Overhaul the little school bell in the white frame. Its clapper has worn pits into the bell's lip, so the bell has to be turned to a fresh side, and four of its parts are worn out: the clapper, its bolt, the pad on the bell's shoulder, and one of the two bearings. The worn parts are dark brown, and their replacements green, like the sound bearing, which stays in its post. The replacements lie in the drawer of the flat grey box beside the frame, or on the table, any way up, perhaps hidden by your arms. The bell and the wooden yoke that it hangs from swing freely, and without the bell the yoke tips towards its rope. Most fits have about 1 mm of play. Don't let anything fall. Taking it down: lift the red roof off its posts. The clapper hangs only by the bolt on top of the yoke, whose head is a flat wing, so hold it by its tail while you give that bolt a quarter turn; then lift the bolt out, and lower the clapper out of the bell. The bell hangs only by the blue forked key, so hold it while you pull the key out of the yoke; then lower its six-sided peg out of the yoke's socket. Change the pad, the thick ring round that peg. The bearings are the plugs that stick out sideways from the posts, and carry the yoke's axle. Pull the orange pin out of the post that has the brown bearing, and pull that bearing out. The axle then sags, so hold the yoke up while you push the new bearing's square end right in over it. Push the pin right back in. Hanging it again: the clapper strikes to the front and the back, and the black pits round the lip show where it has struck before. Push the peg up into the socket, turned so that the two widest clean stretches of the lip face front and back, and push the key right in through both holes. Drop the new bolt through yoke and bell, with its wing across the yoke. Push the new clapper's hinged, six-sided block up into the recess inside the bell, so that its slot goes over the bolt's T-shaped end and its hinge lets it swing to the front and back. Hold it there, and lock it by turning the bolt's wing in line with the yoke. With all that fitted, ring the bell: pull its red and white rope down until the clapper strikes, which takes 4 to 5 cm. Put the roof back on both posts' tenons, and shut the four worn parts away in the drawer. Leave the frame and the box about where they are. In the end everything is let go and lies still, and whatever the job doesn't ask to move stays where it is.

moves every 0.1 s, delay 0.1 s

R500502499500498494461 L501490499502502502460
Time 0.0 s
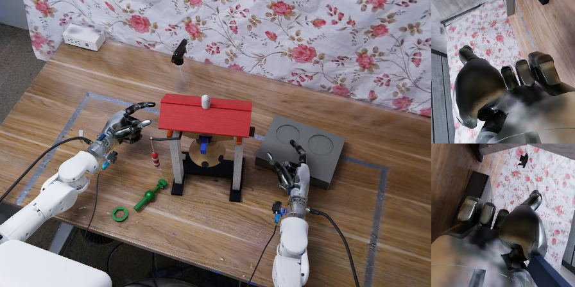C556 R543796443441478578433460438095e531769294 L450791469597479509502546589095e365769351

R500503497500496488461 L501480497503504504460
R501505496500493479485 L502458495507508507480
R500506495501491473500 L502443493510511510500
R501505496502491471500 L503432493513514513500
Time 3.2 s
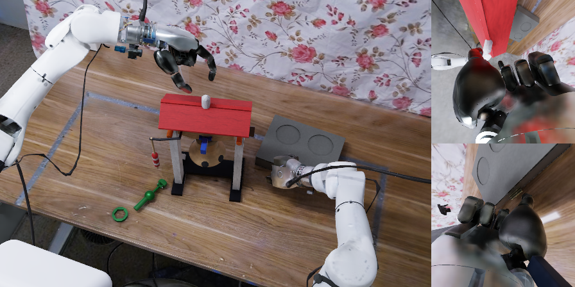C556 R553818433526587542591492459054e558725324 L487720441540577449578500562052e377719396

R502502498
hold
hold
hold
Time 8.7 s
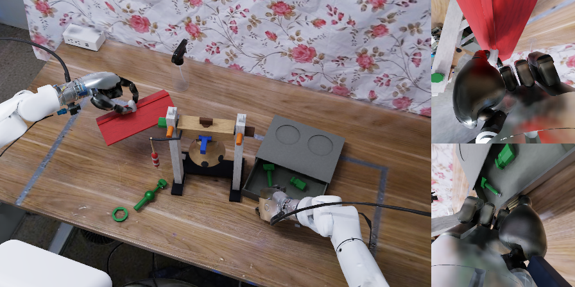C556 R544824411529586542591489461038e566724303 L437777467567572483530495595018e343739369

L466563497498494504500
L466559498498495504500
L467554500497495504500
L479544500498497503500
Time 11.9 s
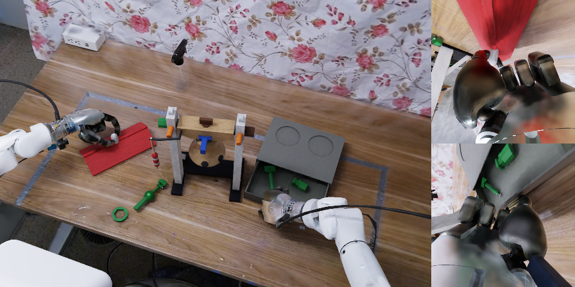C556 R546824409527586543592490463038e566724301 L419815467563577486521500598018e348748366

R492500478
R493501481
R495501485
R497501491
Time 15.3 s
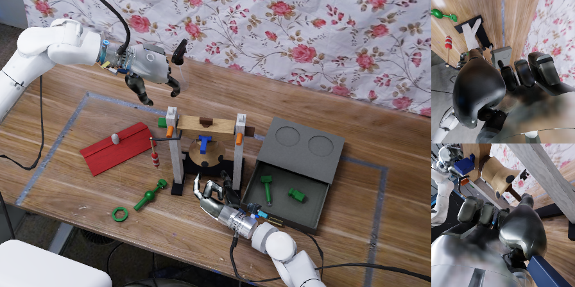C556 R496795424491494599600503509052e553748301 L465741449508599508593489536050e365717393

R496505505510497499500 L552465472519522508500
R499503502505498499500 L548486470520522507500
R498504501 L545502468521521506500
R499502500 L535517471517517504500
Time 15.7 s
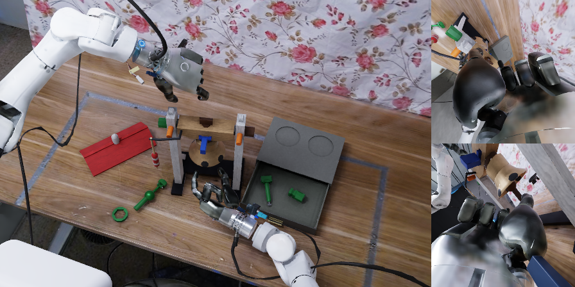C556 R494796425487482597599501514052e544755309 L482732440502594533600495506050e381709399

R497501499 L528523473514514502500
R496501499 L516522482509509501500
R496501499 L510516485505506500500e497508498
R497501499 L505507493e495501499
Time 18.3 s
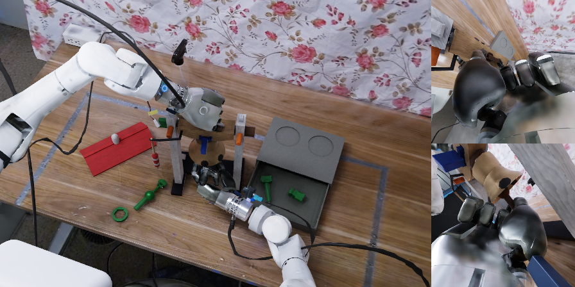C556 R492794437486482597599500514012e538756318 L492748435509584553599499485032e382715398

L499500501500500500493
L499500501500500500493
hold
hold
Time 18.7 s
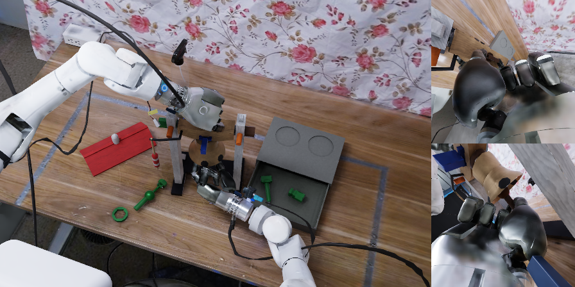C556 R492794437486482597599500514012e538756318 L492748435509584553599499485032e382715398

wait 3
L500500500500494500490
R500499501 L500500500500487500490
L501500500500481499490
L501501500500477499490
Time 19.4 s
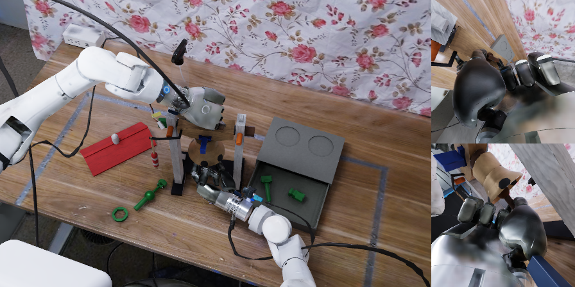C556 R492794437486482597599500514012e538756318 L492748436502585553600499498032e382717397

L501501499499475499490
L502501497499475499490
L502501496500476499490
L502501496500476499490
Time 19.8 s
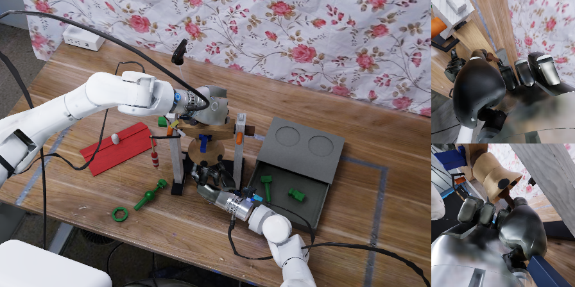C556 R492794437486482597599500514012e538756318 L492747436485585551595498532032e384723396

L502501496499476499490e519503500
L503501496499476499490e522496501
L504500496500476499490
L504500496500476499490
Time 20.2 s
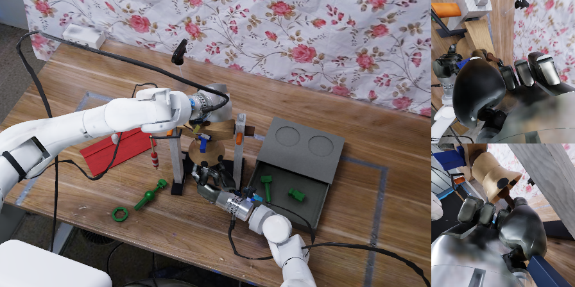C556 R492794437486482597599500514012e538756318 L492748436470586541577497564032e392722396

L503499497501477500490e522410514
L502498499502477501490e534407504
R498499499 L502498499502477502490
L502498498502477503490
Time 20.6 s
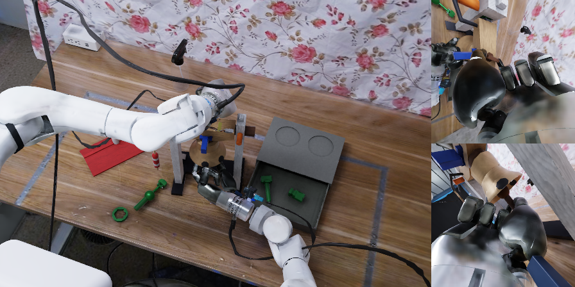C556 R493794437487482598599500514012e538756318 L492748435460588527550496587032e401697398

L502499498502477502490e554450475
L503500498502477502490
L503500498502483502490
L503500498502489501490
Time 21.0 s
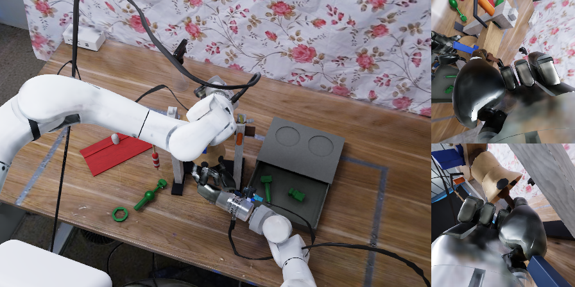C556 R492794437486482597599500514012e538756318 L492748435453587512519497598032e419680391

L502501498501495500490
Re497504498 L502501498
Re497504498 L502501498
L502501498
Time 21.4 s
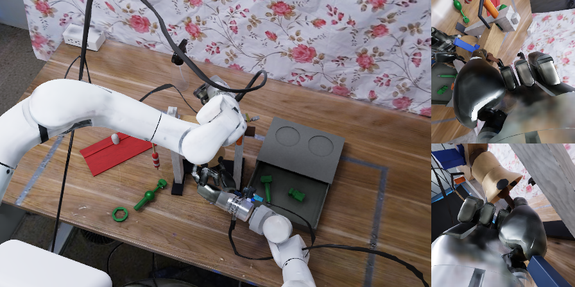C556 R492794436486482597599500514012e538756318 L492748435451587509512496599032e425678387

L501501498
L501501498
L501501499
L501501499
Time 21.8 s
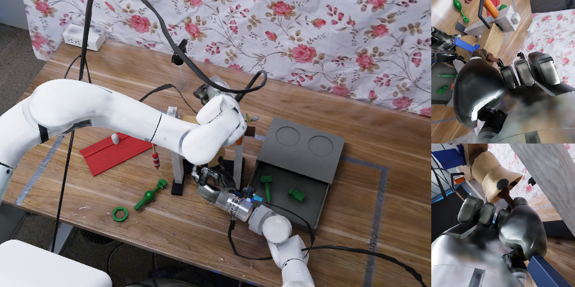C556 R492794437486482597599500514012e538756318 L492748435451587509511496599032e425677387

L501501499
L501501499
L501501499
L501501499
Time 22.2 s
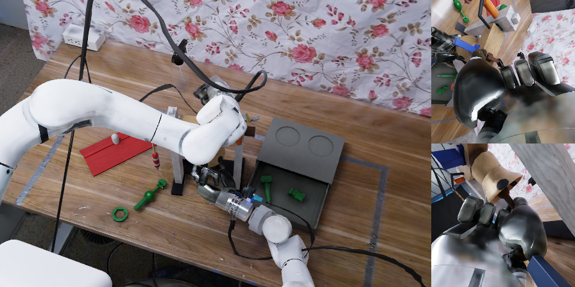C556 R492794437486482597599500514012e537757317 L492748435451587509511496599032e425677387

L501501499
L501501499
L501501499
L501492499
L501483499
R501507500 L501469500
R501514500499500501500 L501461500e499467487
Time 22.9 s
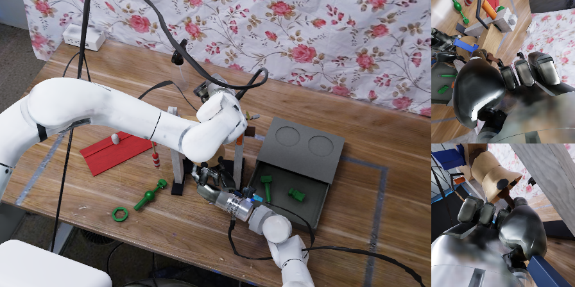C556 R492794437486482597599500514012e537757318 L492745435451587509512496599032e425674386

R501523498495500501500 L501456501e499465485
R501528495492500500500 L501453501
R500531487485500501500 L501461501
R497532480478499502500 L500470502
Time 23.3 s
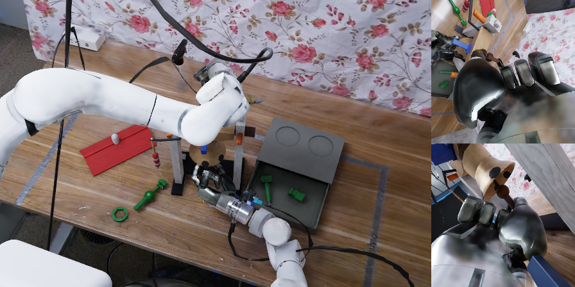C556 R492801436487489599599503513012e535758318 L493730434451587509513496599032e424664382

R495527471475498503500 L498482502e501481487
R490523466474498504500 L498487502e502481486
R489515456478498503500 L499488503
R489507450482498502500 L499492502
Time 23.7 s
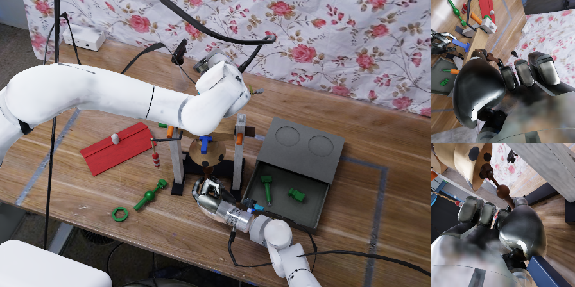C556 R492811427487521597599512511012e549752306 L493724434452587509512497599032e424658379

R491503447485499501500 L498498501
R491502447487499501500 L498500501e504490490
R501501459487501500500 L498501495496503498490e492486495
R512501472485504499500 L498495492494506495490
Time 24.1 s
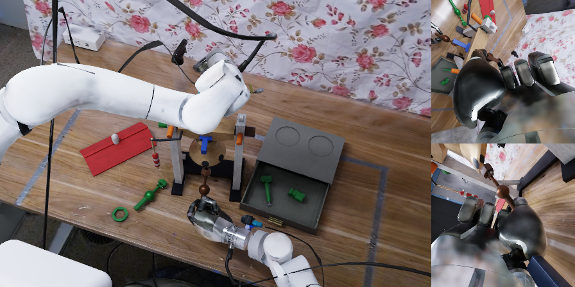C556 R490812408486540590598515509012e559741293 L493724434452587508513498599032e423656378

R530497483480508496500 L501506480486509488490
R542495487476511494500 L504516472482510483490
R551491492475513492500 L509526468482509481490
R553490494474513492500 L512531470485506481490
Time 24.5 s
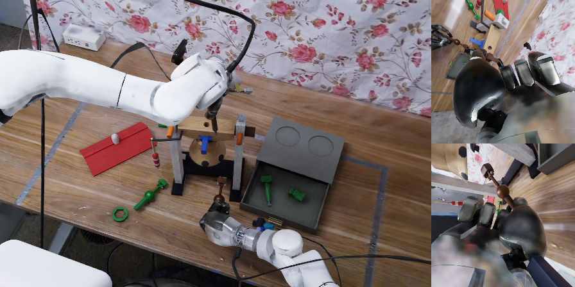C556 R502812401500566575599510491012e566729288 L496726425468595500527509596032e411656384

R558491497474513492500 L513536471487504483490e474534525
R562491502475513492500 L514539471489503484490e480538522
R567493507476514492500e499497532 L515539473491503485490
R569494511477514493500e495501543 L515541472491502485490
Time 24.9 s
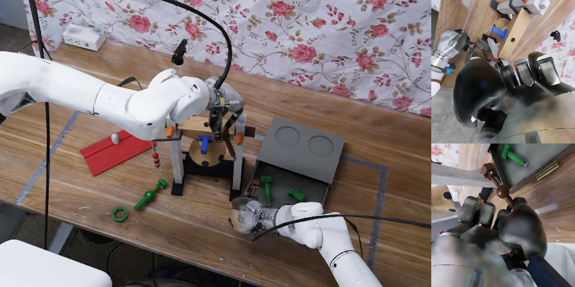C556 R525811398519588543596493473012e568720294 L503737415492599489537513592032e401669393

R569497514479513494500 L514544472492501486490
R569499515479513494490 L514546472493501486490
R562503513481511494490 L513548472493501486490
R555504512484509495490 L512549473493500486490
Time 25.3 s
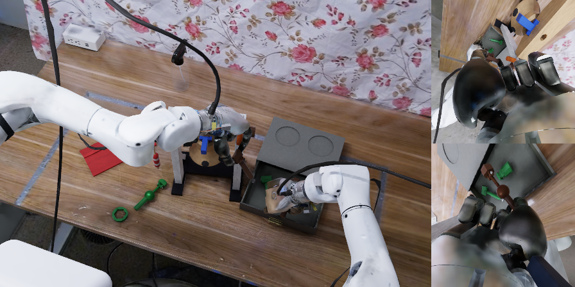C556 R551811403532594511589474462013e563719314 L511749407514598483542509590032e396690399

R539511507489507497490 L510551474494500487490
R528518503492505497490 L510553473495500487490
R514527498495502498490e484501522 L508554474495500487490
R506531496e488505513 L507555474495500487490e483558485
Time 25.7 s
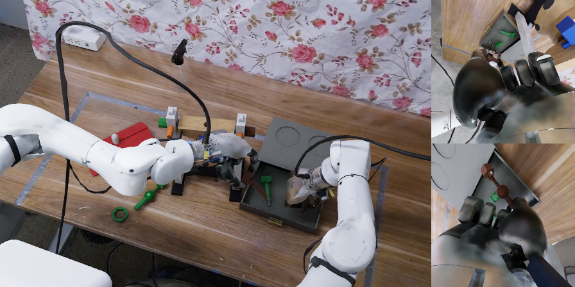C556 R563815407535594496585467460013e555717332 L517764400535592481544502590032e392715398

R506526494 L504556476495500488490e481554481
R505519494 L501558478495500488490
R503510495 L498558481496499488490
R502505495 L494561482496499488490
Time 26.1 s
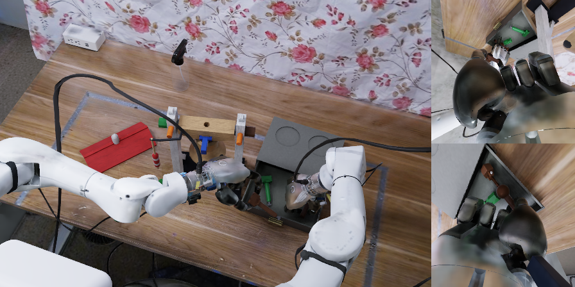C556 R564823407536593495585465460013e551719335 L522780393553582480544493590032e386735391

R502502496 L491561484496499488490
R502502496 L487561488496498489490
R502502496 L482560492496498490490
R503502496 L479557494497498490490
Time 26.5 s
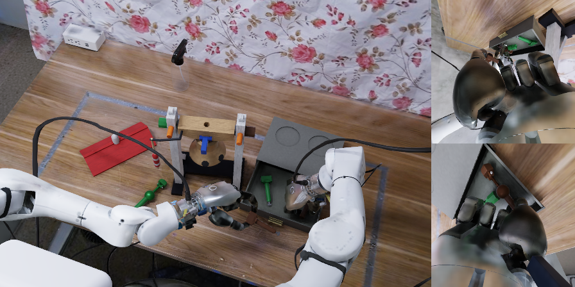C556 R564824407536593495585465460013e551719335 L520798389568570479542486590032e378750380

R502501497 L480553497497498493490
R502501498 L484549498497498496490
L492541499498498499490
L497536499
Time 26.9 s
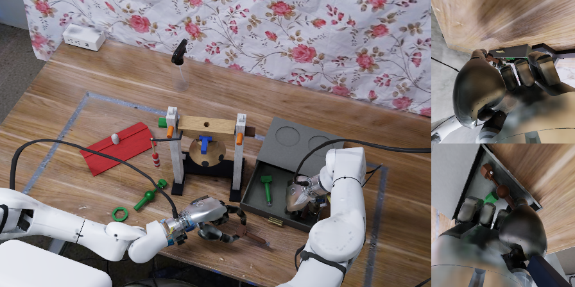C556 R565824406536593494585465460013e551719335 L514816388575563479539483590032e375757373

Re501494501 L500525498
Re501494501 L500517499
L500508499
L500503500
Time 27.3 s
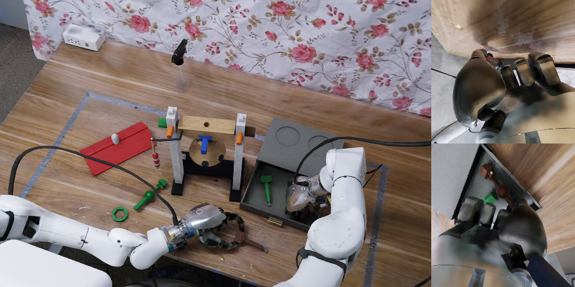C556 R565824406536593494585464460013e551718336 L514825388575563479539483590032e378760370

R498500501
hold
hold
hold
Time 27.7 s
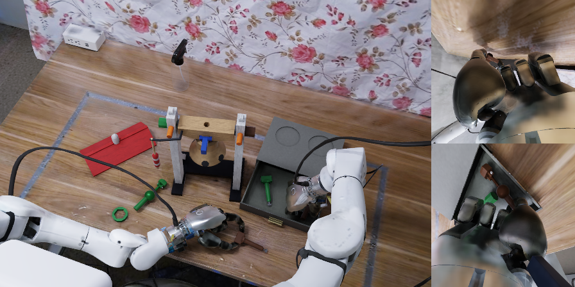C556 R565824406536593494585465460013e551718336 L514825388575563479539484591032e378760370

hold
hold
hold
hold
R500499500500501500516 L500500500500500500515
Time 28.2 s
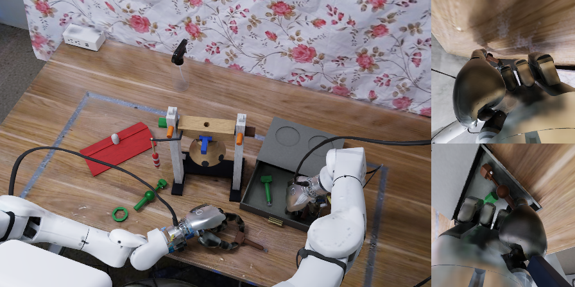C556 R565824406536593494585465460013e551718336 L514825388575563479539484591032e378760370

R500499500500501500516 L500500500500500500515
R500493499500500500512 L500491500500500500510
R501486499 L500481500
R501477501 L498471500501501500500
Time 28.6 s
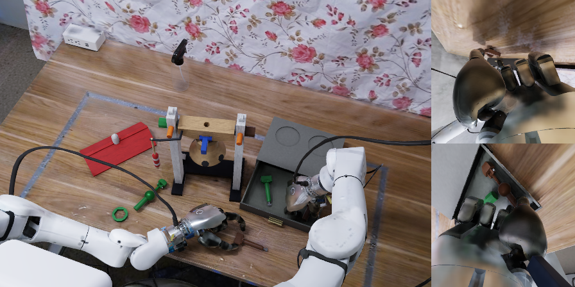C556 R565823405536593494584464460023e552717335 L514823388575563479539484591042e378759371

R500472502 L497465501502502500500
R500476502 L491464498507509502500
R500483502 L486464496512516504500
R500492500 L480460498515520507500
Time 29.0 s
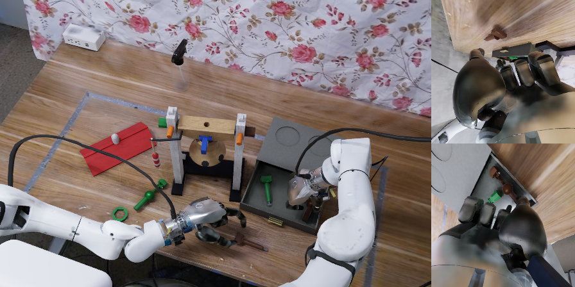C556 R565814406536593494584465460023e555712333 L513811385572565475547480586042e372752376

R500497500 L478454500517522509500
Re501493501 L478447504517523510500
Re501492501 L479445509516522511500e478446520
R497495499503499497500 L481443517517521512500e484447517
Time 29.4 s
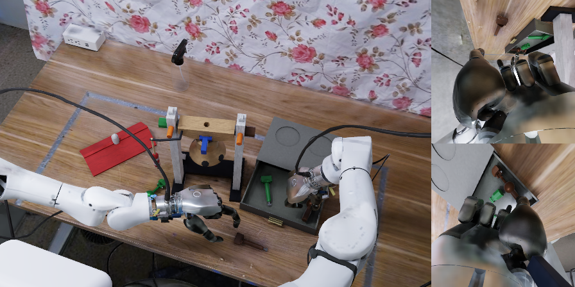C556 R564813406535593495585466460023e556711332 L505795381552579469575474561042e363734386

R488491499507499496500 L482442520517521512500
R467481501514498495500 L484442529518521512500
R456476502518497493500 L486442536519520512500
R447474501519496493500 L489445547520519511500
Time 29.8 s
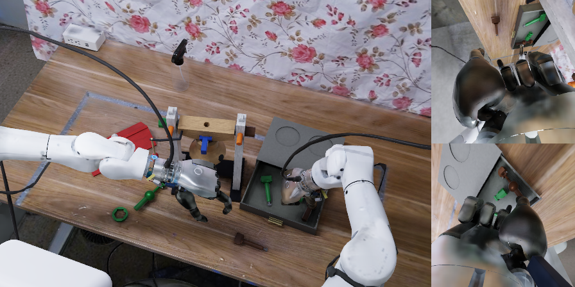C556 R559808407544589507581463455023e563710320 L496776386527593474594481529042e362715392

R445476500519496493500 L492447551520519511500
R445479498518496493500 L495454557520516510500
R445481497518496493500 L498458558519514508500
R445482497518497493500 L499469552516511506500
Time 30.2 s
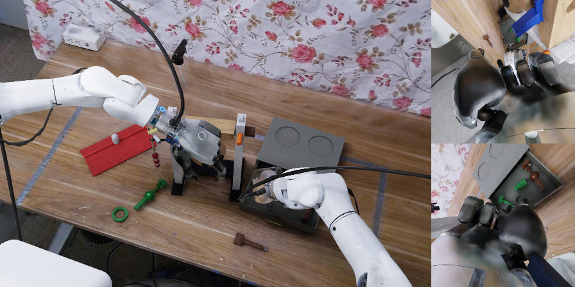C556 R542797409555577533579466449023e569710303 L492759404508599493600492501042e372698398

R445484497517497493500 L500476545513508505500e535484504
R444486497517497492500 L501485529508505503500e525492502
R445488496517497492500 L503491518505503501500
R443490496517496492500 L501497508502502501500
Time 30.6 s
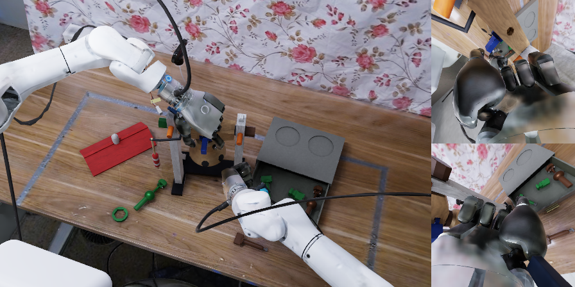C556 R524787412563555554576470442023e568715300 L491751419502600508599499490042e383691399

R445490498517496492500 L501497503
R445491499518496491500 L501499501
R447491501519496490500
R449493503520496489500
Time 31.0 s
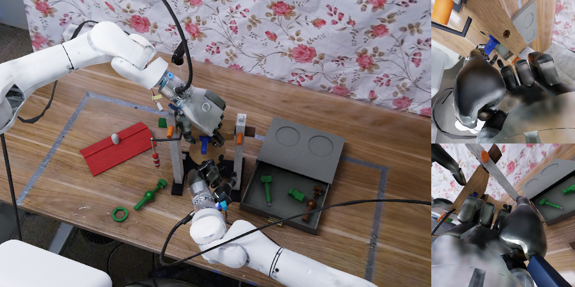C556 R505777415567525570574477437024e563727307 L491751421501600509599500489042e386690399

R454493506521496488500e469544521
R464497507518497488500e472536515
R473499508516497489500
R484502507511498492500
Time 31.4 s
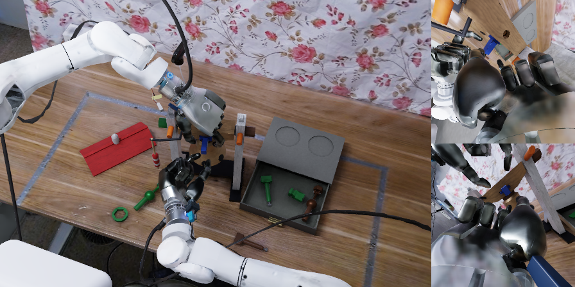C556 R489769420565489575574486434024e553741315 L491751421501600509599500489042e386690399

R491506503506498494500
R495508500501499497500
R497509498e498503498
R498508498e499503498
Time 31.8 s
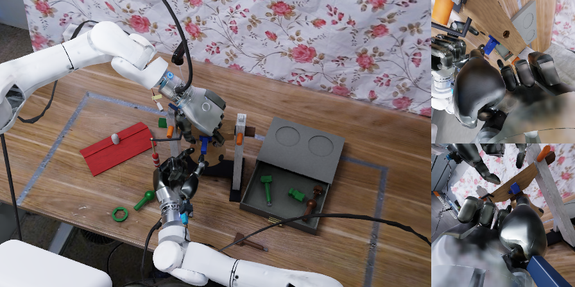C556 R486767422563476574574487434024e550745317 L491751421501600509599500489042e386690399

R499507498
R499507498
R499507498
R499505498
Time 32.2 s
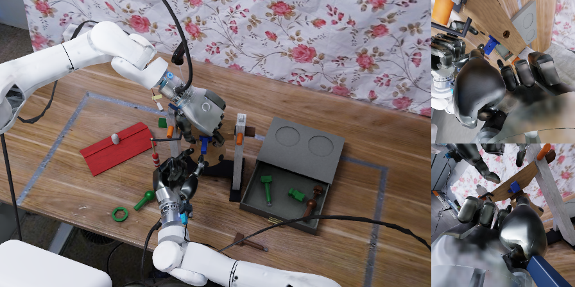C556 R486768422563477574574487434024e549745317 L491751421501600509599500489042e386690399

R500503499
hold
hold
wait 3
R500500500500500500540 L500506500501500499486
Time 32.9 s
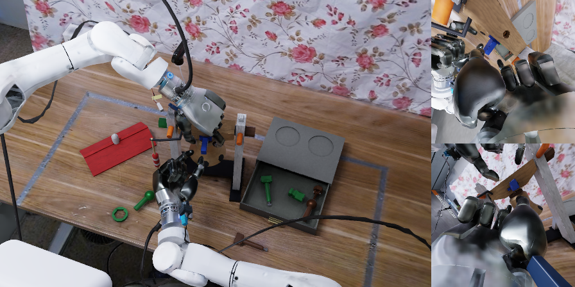C556 R486769422563478575574486434024e550745317 L491751421501600509599500489042e385690399

R500500500500500500540 L499512501501500498486
R503500506500500500536 L499519501500500499494
R507499512500501500518 L499523502
R511498519501501500509 L500519501
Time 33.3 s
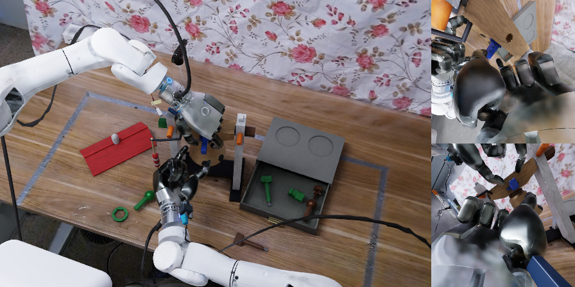C556 R487770423563478575574486434073e550745317 L491756422502599511599499488030e384693400

R511497523 L500514500
R511497523 L501507500
R510497521 L501503500
R508497517
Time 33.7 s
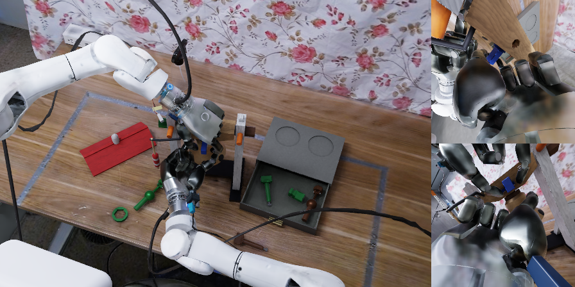C556 R491770431563478574574487434078e550743319 L491760422502599510599499488030e385695400

R506498513
R503498507
R500498503
hold
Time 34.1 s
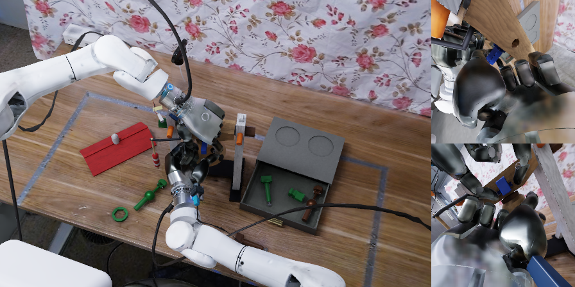C556 R493770435563478574573487433078e550742320 L491760422502599510599499488030e385696400

hold
R500499501500500500466 L500500500500500500476
R500499501500500500466 L500500500500500500476
R500499501500500500486 L500500500500500500494
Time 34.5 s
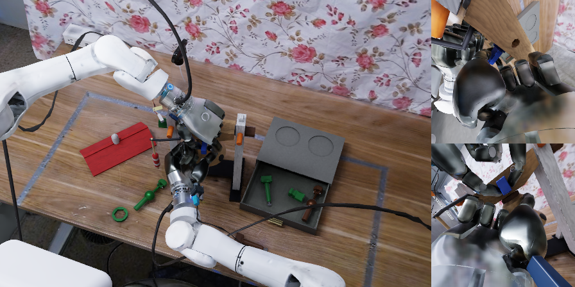C556 R493769435563478574573487433059e550742320 L491760422502599510599499488013e385696400

R499500500500500500489
R499500500500500500489
R499500500500500500489
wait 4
L499500494
R499499500 L499500489
L497501479
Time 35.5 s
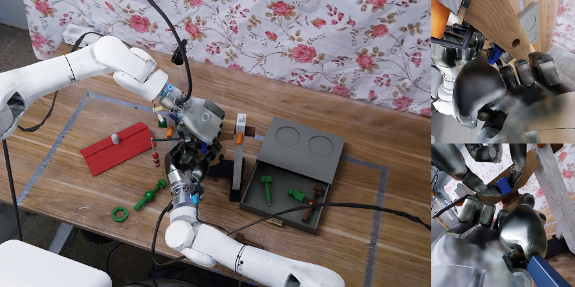C556 R493769435563478574573487433059e550742320 L491761421502599511599499489012e383696400

L497501473
L495502469
L495503469
L495503476
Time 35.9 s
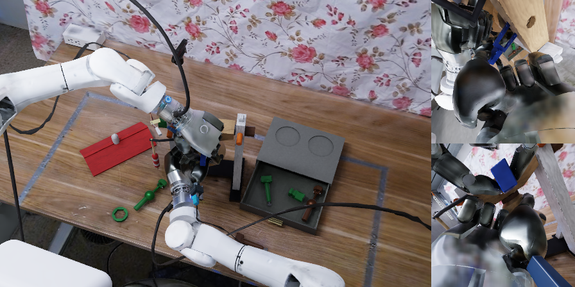C556 R493769435563478574573486433059e550742320 L490761412503599511599499489012e378696399

L495503483
L496502493
L498501498
hold
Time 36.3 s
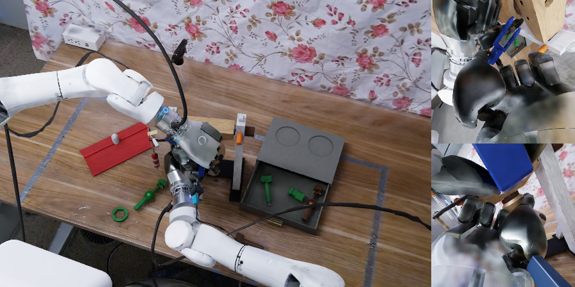C556 R492769435563478574573486434059e550742320 L490761406503599510599498488012e374697398

hold
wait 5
R501507501
R501513501
R501524501
